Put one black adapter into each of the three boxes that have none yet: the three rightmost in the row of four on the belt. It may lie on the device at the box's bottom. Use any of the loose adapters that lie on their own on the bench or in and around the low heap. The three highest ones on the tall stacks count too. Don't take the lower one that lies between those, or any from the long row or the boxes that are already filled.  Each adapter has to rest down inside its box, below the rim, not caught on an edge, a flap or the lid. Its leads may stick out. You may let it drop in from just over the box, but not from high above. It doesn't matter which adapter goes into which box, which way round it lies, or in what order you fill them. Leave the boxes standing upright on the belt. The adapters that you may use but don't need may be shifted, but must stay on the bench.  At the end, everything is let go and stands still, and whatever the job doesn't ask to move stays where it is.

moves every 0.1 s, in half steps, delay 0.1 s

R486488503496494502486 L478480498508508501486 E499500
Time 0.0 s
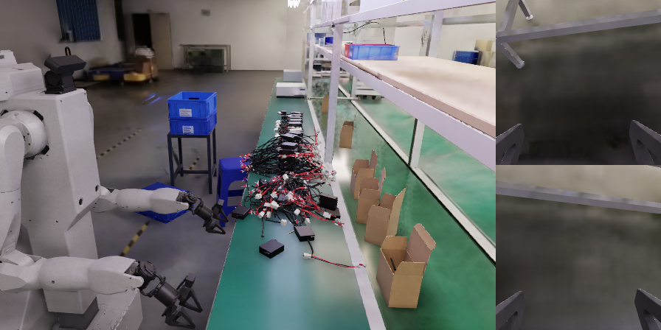C520 R459713476578560482489484402089e309685501 L472715624578562500489515402089e320685631 E500536

R471478509490488505486 L459456494514516501486
R472484505490490503492 L464460499512514499492
R468490501490490505500 L462462505514514499500
R463486509489486507500 L454458502516518503500
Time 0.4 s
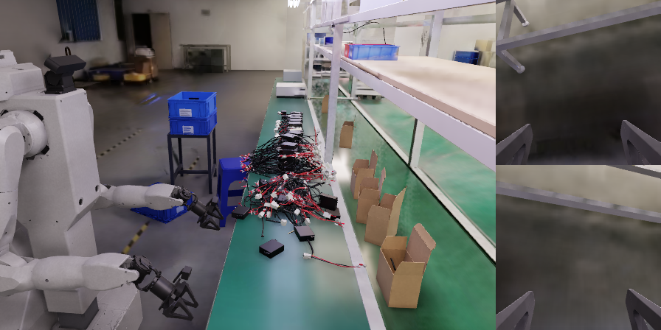C520 R456707477579559484495480402074e305684496 L466709622578563498481521404074e316684638 E500536

R459474514487482507500 L449444495518522500500
R452466506483480508500 L441434495524524500500
R446460507481478508500 L433424490528526501500
R449454511479476508500 L430416482528530501500
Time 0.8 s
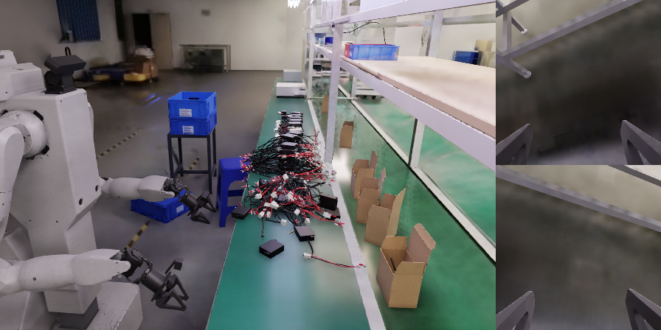C520 R447698481579561490511471405074e298681484 L453697620576565495464535413074e310680652 E500536

R453454514477476508500 L434412484530530499500
R461452516477478508500 L438408480532530499500
R463450513476478506500 L429402466530528501500e458526419
R469448515476478506500 L419398453533532505500e475516446
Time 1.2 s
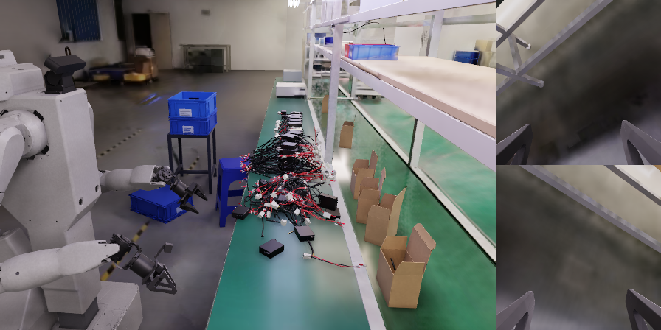C520 R440689485577563493525460412074e294676471 L445685618575566494452548427074e307677659 E500536

R471448515477478508500 L418382455536534503500e496506482
R476450522479480508500e499526556 L420382455539536504500
R477446532479480508500 L424386459539536506500
R479440536479478508500 L432400460535536509500
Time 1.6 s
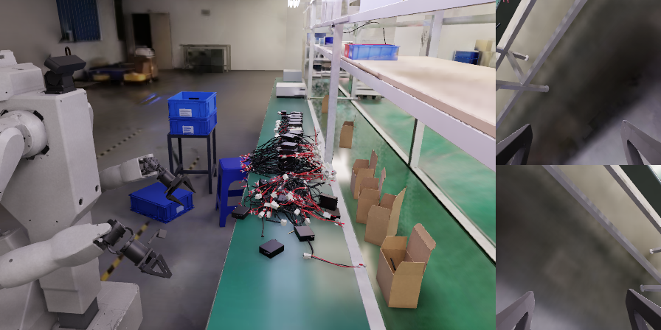C520 R435678487575566495541448425074e294675468 L432671609570571492436556447074e306678657 E500536

R486434527478480504500 L441412465529536511500
R492430523482482506500e544502494 L451430470525532512500
R489434529485484511500e556506503 L462444475521528512500e577496507
R495452531493488509500 L483460486515518507500e548508480
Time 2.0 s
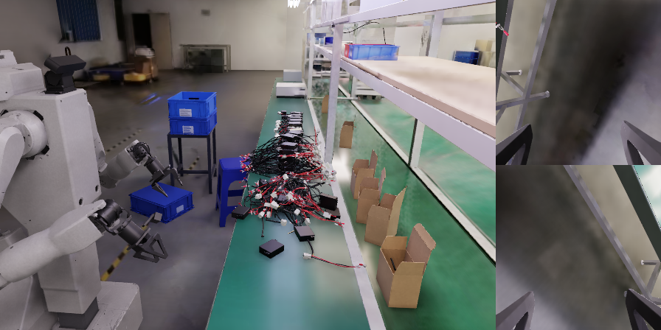C520 R430667493570572496555443439074e299675467 L419657602559580490421555475074e321673670 E500536

R495452537499490512500 L476470474509518511500
R485452538502492522500e550472523 L459476468510528517500
R494460525503496514500e519470556 L471476489513518515500e555378599
R507468513 L486480503513510509500e540412569
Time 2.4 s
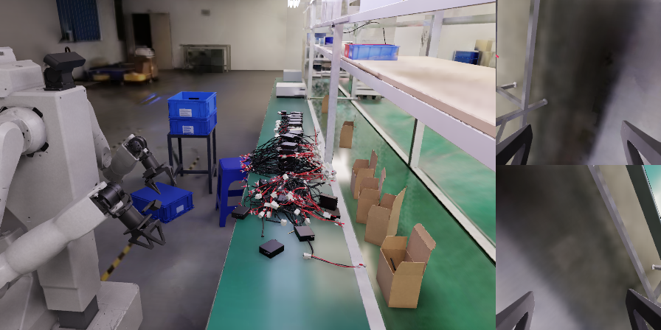C520 R428657501562579500566449445074e307673470 L413653596551585487414550489074e330665675 E500536

R492478525507500513500 L479480494511518513500e541414554
R488494519505500516500e499474554 L483482490509510511500
R496474520505500514500e508468570 L479474486511514515500
R492470527512504519500e513466581 L476468482510522517500
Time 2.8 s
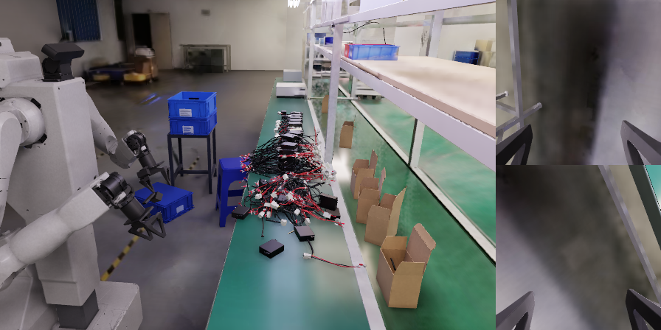C520 R427653502556583502568455442074e309667478 L410652594543589488410544500074e337649684 E500536

R488486539514500517500 L477474486512514517500
R494480527511504515500 L493466495511514509500
R497484510507504509500e490456569 L491476491509506509500
R495486516509504513500e490454591 L470482481512514523500e543414508
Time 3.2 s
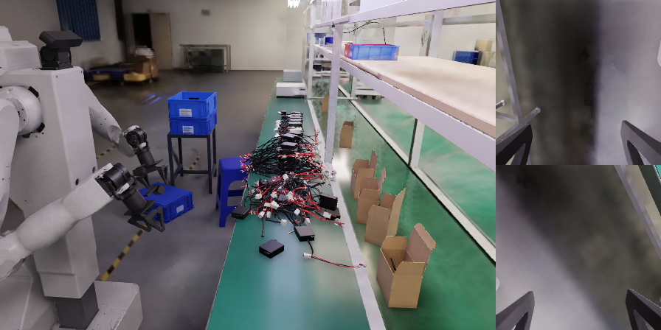C520 R423652509545589510573470439074e310662486 L404650590532594488407533513074e343637688 E500536

R495486529514506519500e494426503 L476474480516516523500e561394508
R488492525512502517500e483424514 L485474485514512517500e546404500
R494486503505504514500e483432554 L493472487515510513500e546406494
R493486515509506515500e484434562 L485476485513512515500e545408490
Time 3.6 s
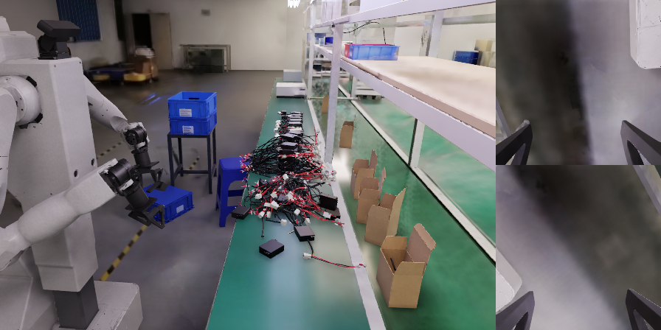C520 R424649512538591515573481434074e310653488 L399650587518598492405519525074e352623689 E500536

R486494527512502517500e488446525 L480474484512512517500e550422493
R491494513505504512500e489448529 L501470492507506507500e531436491
R495492512505504510500 L503472492507504505500
R495494511505504510500 L493480491505506508500
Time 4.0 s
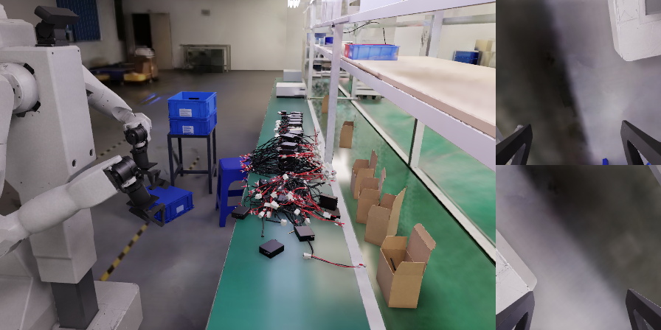C520 R422649516531593521574491433074e309646491 L396648585509600497406509532074e358612688 E500536

R493496511505504510500 L489484487503508508500
R495498509505502508500 L495484488503508508500
R493498513507502509500 L491484491505508508500e527468491
R493500511505502508500 L495486490503508506500
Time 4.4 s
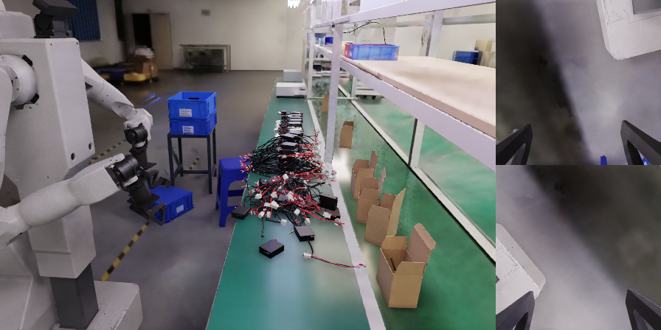C520 R421648517527593523573496432074e308640495 L393648583502600500407502536074e360607686 E500536

R495500507503502506500e495478512 L501484494
R496502504 L504488496
R498504502 L502494498
R498504502 L502494498
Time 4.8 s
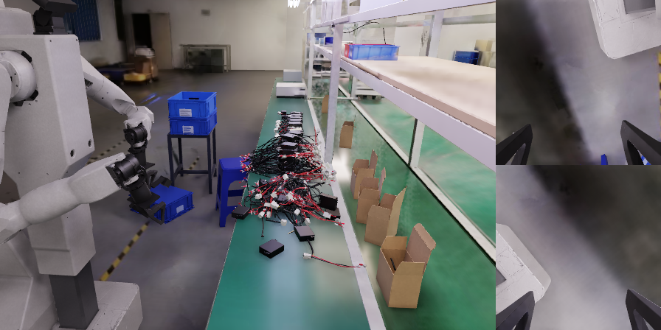C520 R421648518525593525573499431074e308638496 L391647582500600500408499539074e362604685 E500536

R498502502 L502494498
R498502500 L502494500
L502496500
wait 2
B505500501
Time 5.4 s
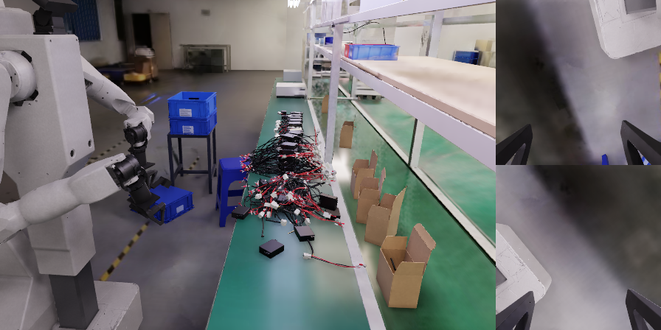C520 R421648518525593525572499431074e308638496 L392646582500600500408500539074e363604685 E500536

B510500501
B515500500
B518500500
B520500500
B520500500
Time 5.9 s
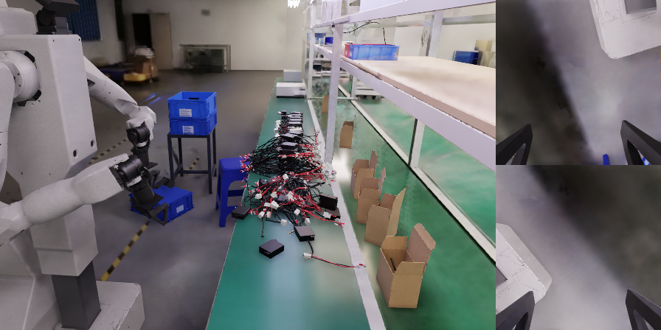C520 R424648518525594525572500431074e310638495 L395646582500600500408500539074e365604685 E500536

B520500500
B520500500
B520500500
B520500500
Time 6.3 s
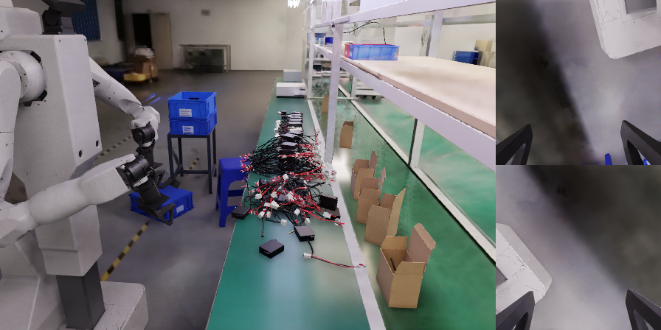C520 R429648517525594525572500431074e316638495 L400646581500600500408500539074e371604684 E500536

B520500500
B519500500
B519500500
B519500500
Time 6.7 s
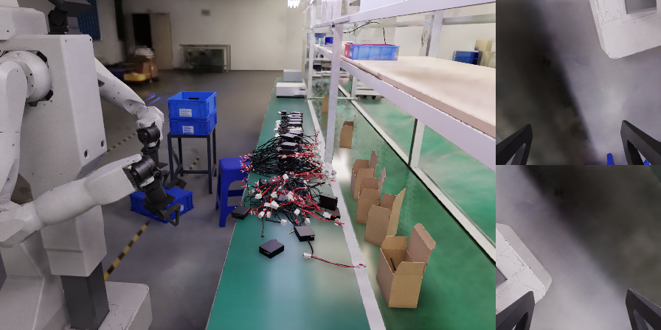C520 R434648517525594525572500431074e321638494 L405646581500600500408500539074e376604684 E500536

B519500500
B520500500
B520500500
B520500500
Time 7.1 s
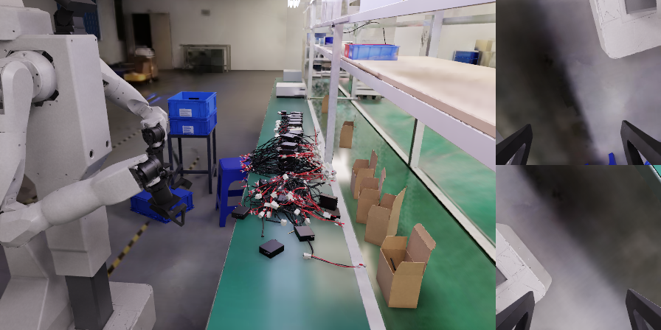C520 R439648516525594525572500431074e326638494 L410646580500600500408500539074e381604684 E500536

B520500500
B520500500
B520500500
B520500500
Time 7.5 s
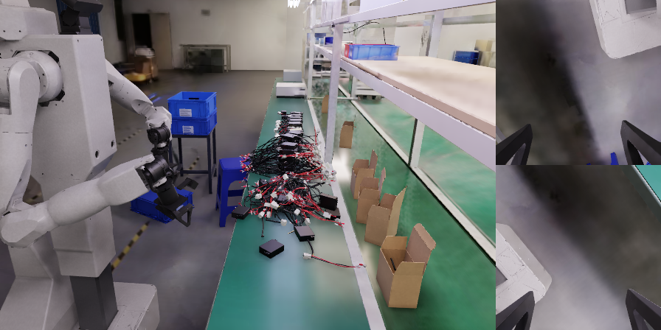C520 R444648516525594525572500431074e331638494 L415646580500600500408500539074e386604683 E500536

B520500500
B519500500
B519500500
B519500500
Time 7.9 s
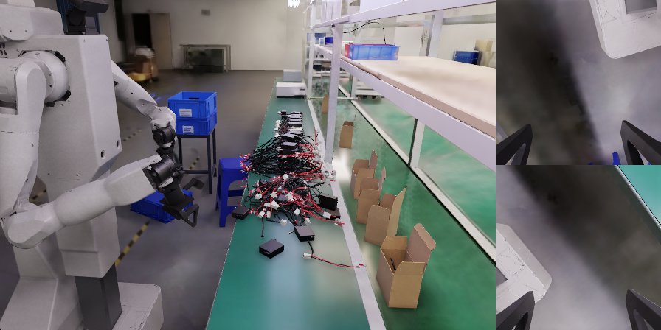C520 R449648515525594525572500431074e336638493 L420646579500600500408500539074e391604683 E500536

B520500500
B520500500
B520500500
B520500500
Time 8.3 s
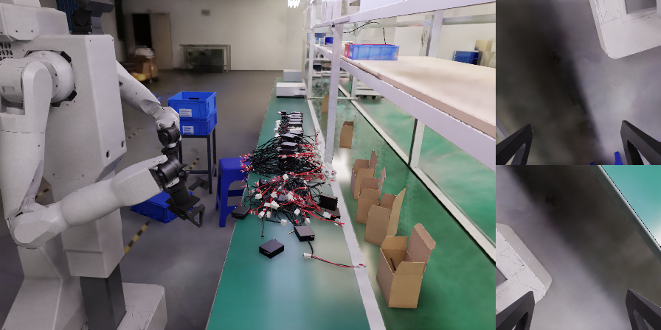C520 R454648515525594525572500431074e340638493 L425646579500600500408500539074e395604682 E500536

B520500500
B520500500
B520500500
B519500500
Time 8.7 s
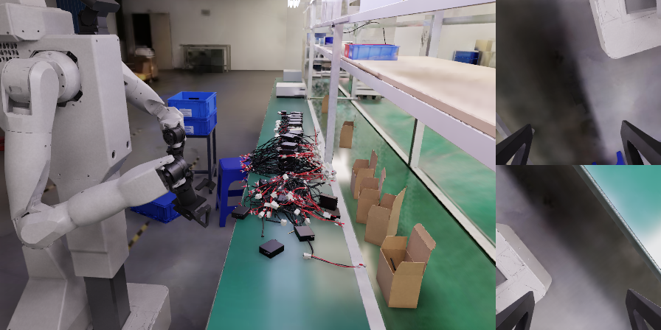C520 R459648515525594525572500431074e345638492 L430646578500600500408500539074e400604682 E500536

B519500500
B519500500
B519500500
B520500500
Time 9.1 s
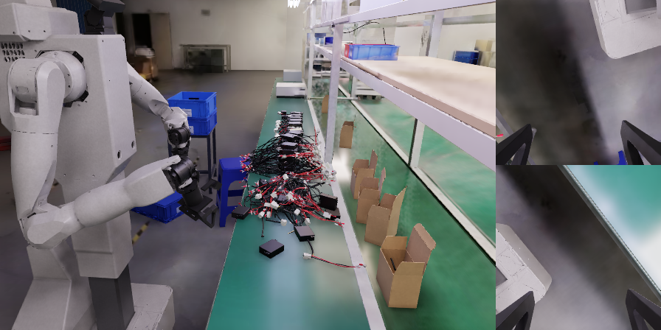C520 R463648514525594525572500431074e350638492 L435646578500600500408500539074e405604681 E500536

B520500500
B520500500
B520500500
B520500500
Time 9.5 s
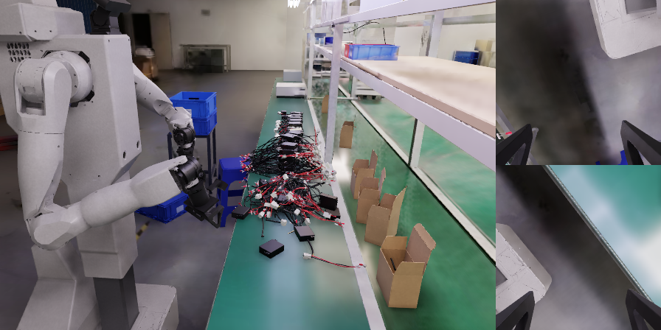C520 R468648514525594525572500431074e355638491 L440646577500600500408500539074e410604681 E500536

B520500500
B520500500
B519500500
B519500500
